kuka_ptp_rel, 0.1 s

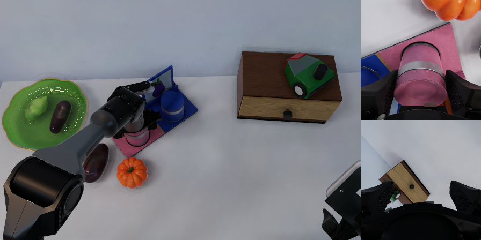R joints -6 37 -28 -1 45 -53, 192 -323 195, 66 -10 -75, -53 64 -56, 96. L joints -23 121 -89 10 50 -45, 431 138 60, 25 6 -97, -25 97 0, 66. Camera 3 2 855, 49 1 -87, -1 -100 -2

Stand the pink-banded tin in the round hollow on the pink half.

R: GRIP(97.4)
L: PTP_REL {A1 -0.03, A2 0.10, A3 0.14, A4 0.05, A5 -0.30, A6 -0.10}
L: GRIP(49.4)
